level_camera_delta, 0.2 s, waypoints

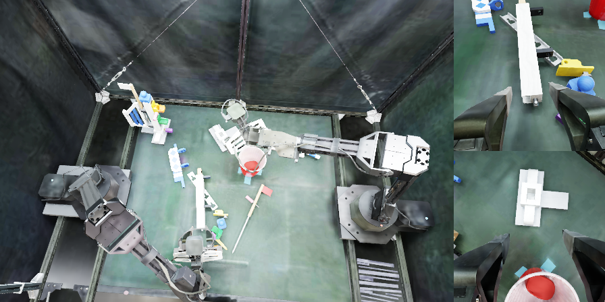R 41 844 441, -35 82 45, 78 -1 62, 60. L -81 936 136, -1 45 89, 100 -6 5, 42. Camera 984, 1 91 42, 100 -1 0

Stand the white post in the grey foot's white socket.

R500500500 L500502504500500499501
